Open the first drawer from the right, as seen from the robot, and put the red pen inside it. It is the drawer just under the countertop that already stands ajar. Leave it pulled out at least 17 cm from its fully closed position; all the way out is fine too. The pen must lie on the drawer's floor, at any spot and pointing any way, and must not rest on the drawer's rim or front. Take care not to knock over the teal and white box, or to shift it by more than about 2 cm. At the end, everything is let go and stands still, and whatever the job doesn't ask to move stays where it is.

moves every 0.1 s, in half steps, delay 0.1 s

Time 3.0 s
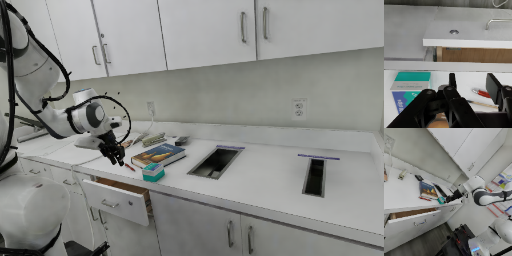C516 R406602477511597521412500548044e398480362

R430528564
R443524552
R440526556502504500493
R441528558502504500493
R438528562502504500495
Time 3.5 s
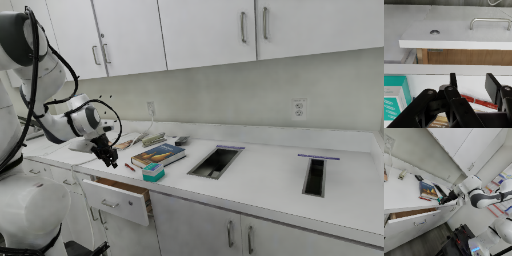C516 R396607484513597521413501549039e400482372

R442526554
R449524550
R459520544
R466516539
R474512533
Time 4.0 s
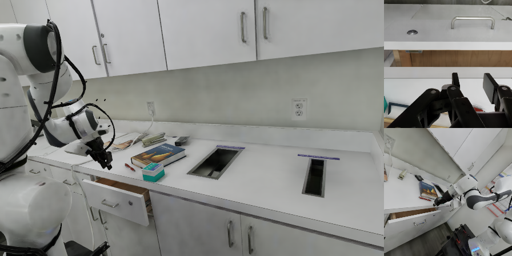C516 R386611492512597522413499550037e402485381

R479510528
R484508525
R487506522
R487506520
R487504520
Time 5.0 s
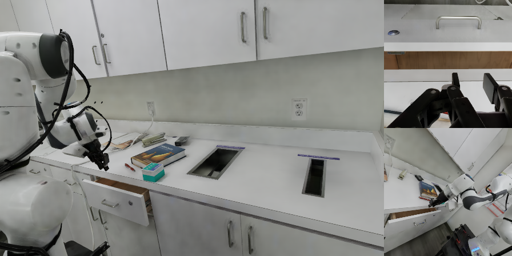C516 R380615497510597522413498550037e403488388

R505496505
R503496505
R503498505
R503500503
hold
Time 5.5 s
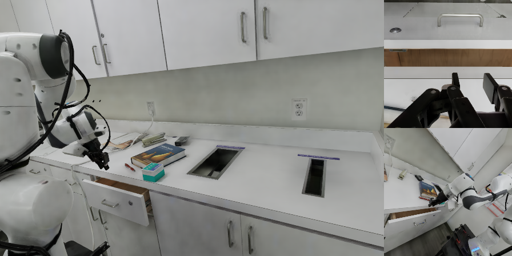C516 R381614497513597522414500550037e402488389

hold
hold
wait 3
R503526503
R506554508
R512580511
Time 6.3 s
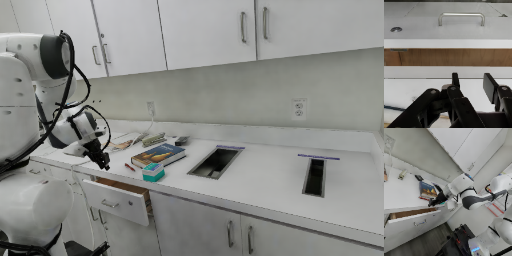C516 R382615497514597522414501550037e402489390

R510598519501498504500
R504584519503498507500
R501582523503498507500
R500578527503498505500
R499574529
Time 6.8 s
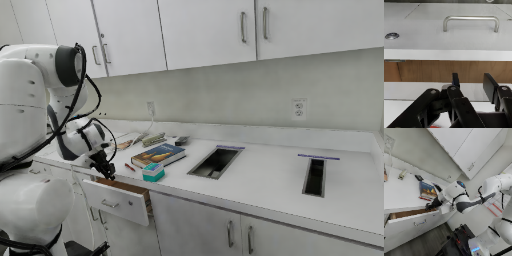C516 R385630498515597520413503550037e404494399

R498572528
R496564526503498505500
R496556526505500505500
R488536509503500507500
R479520493501500506500
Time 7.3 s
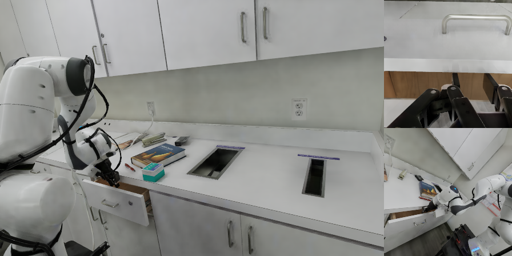C516 R386642501515597520413503550037e405501408

R466506469498498508500
R455500446496498509500
R441500420491498510500
R430500395489500514500
R433498398489500514500
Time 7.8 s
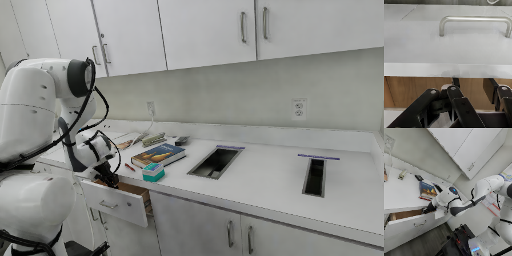C516 R384644499514597519413503550037e404502408

R432496388489500514500
R433494384487500513500
R444492399489500512500
R444492397489498512500
R443490392489498512500
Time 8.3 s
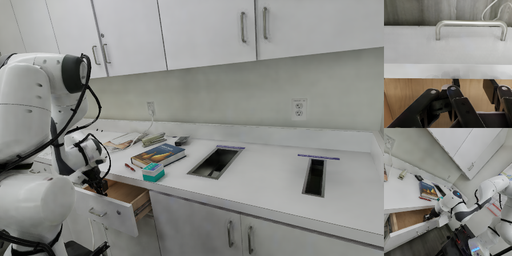C516 R375645485510599512414502550037e402498404

R452490407491498510500
R454490407491498510500
R454490407491498510500
R460490417491498510500
R466490426493498511500
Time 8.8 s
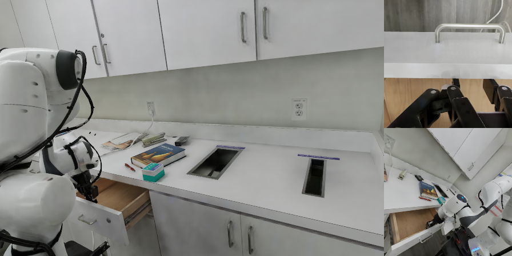C516 R367645473507600507414502550037e401495401

R478474446496498509500
R488458464498498508500
R499436479499498506500
R507420487
R511434486
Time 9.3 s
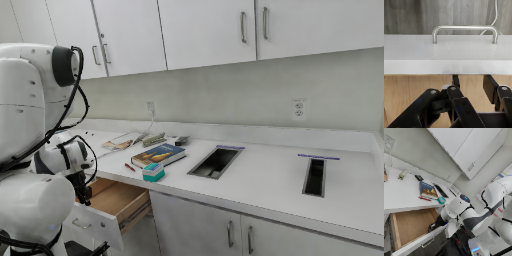C516 R363641468503600504413500550037e401492397

R512454484
R511474478
R507488477
R507492479
R508492481
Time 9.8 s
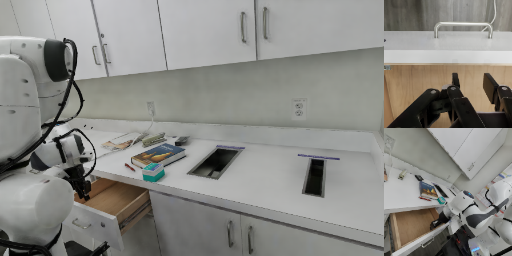C516 R364636468503600504413501550037e400489391

R508490485
R506490491
R501492496
R499496498
hold
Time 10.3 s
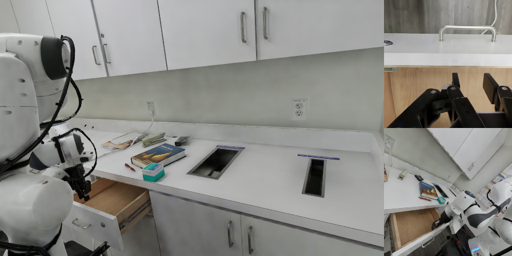C516 R365634466503600504413501549037e400488389

hold
R499504504
R499504504
R499504504
R499504504
R499504504
R499504504
R499504504
R499504504
R499504504
R499502504
R499502506
R497500505
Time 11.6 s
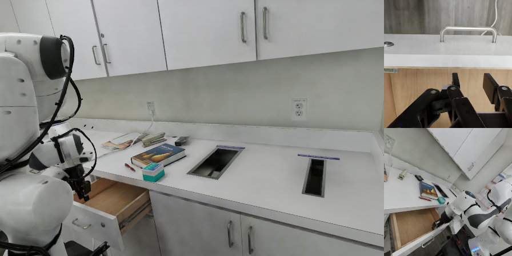C516 R365634466503600504413501549037e400488389

R497500505
R497500503
R509478516500490500500
R522456530500480500500
R540428550500466500500
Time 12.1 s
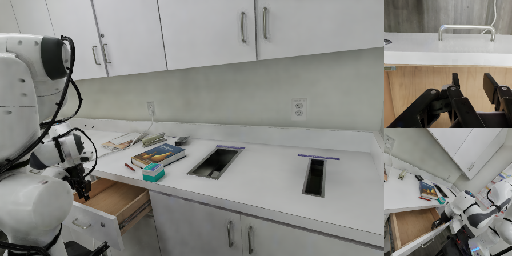C516 R365634468502600504412500548037e401488389

R554404560499454498500
R562396562497448495500
R562398562496444493500
R559414557496444491500
R553430555494446490500
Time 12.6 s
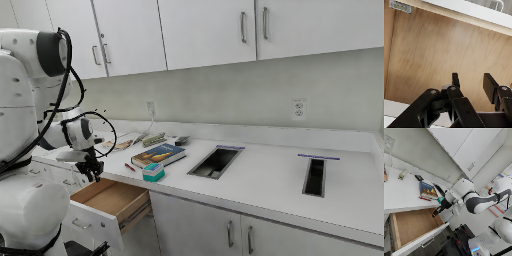C516 R375619481501600506402500521037e403486386

R536452537494460492500
R536466539494458490500
R540476548494454490500
R549482561495448486500
R557486571495444486500
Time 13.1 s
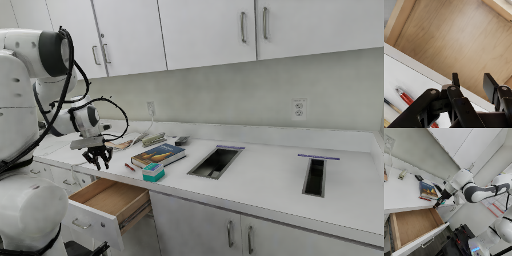C516 R383611491504600506400505493037e405487386

R563488574497444487500
R560490576497444487500
R545492554496460489500
R538492548496464489500
R533490543496466489500
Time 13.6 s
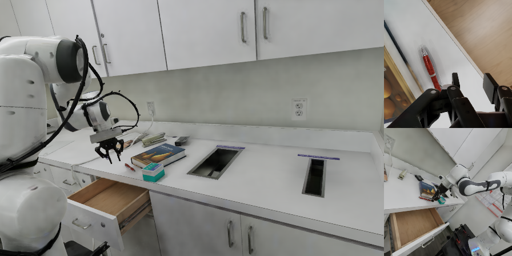C516 R394609504508599509408511463037e410491393

R534488541496466489500
R529488533496474491500
R526490529496478491500
R523492524496480491500
R520492521497482493500
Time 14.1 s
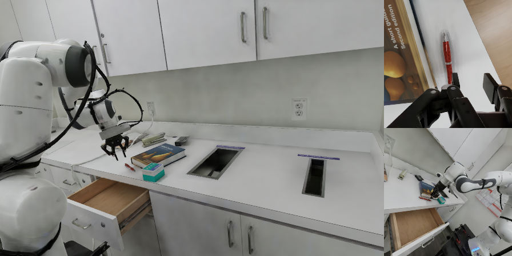C516 R399608511511599510416514448037e412494397

R518492519497484493500
R517490516497486493500
R517490514497486493500
R517490514497486493500
R514492511497488493500
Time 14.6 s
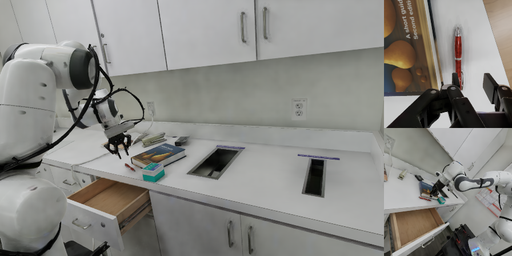C516 R401608514511599512421516441037e413495399

R511492507497492493500
R508494502497494495500
R506492499497496495500
R506492499497498495500
R507492497497498495500
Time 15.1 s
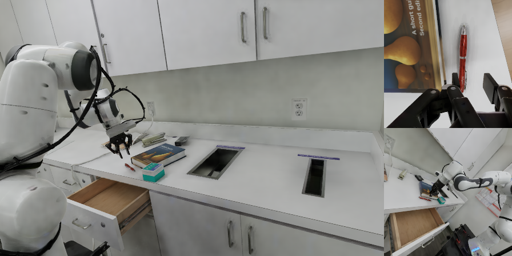C516 R402608515512599512423516438037e414496400

R504492499
R500494500
R496496499
R494498499
R494500499
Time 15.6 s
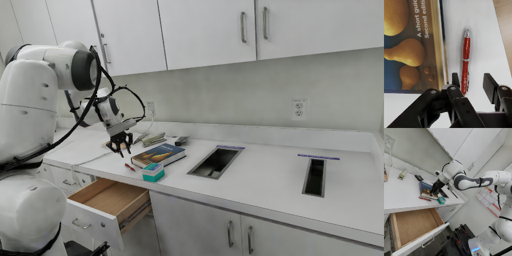C516 R403607515513598511424517438037e414496400

R496500499
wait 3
R502528500
R504554501
R509582504
R512600511
